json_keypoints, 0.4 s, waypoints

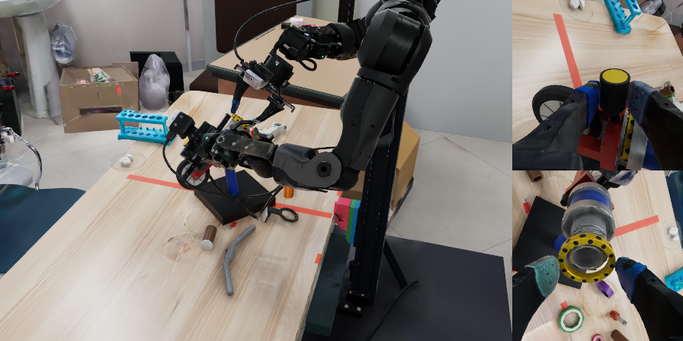R 313 4 218, 46 46 -76, 89 -27 37, 45. L 401 86 175, 69 -59 -42, -32 -77 56, 22. Camera -55 1004 776, 27 -79 -55, -95 -32 0
{"right": {"points": [257.6, -51.9, 309.1, 283.7, 12.3, 205.8, 341.8, -5.2, 230.3]}, "left": {"points": [318.4, 156.9, 225.6, 394.4, 70.0, 186.8, 407.7, 102.5, 163.2]}}

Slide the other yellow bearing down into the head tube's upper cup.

{"right": {"points": [257.4, -61.6, 298.8, 304.6, 5.0, 210.2, 322.3, -0.5, 217.8]}, "left": {"points": [318.4, 156.9, 225.6, 397.9, 78.5, 180.6, 404.2, 93.9, 169.4]}}
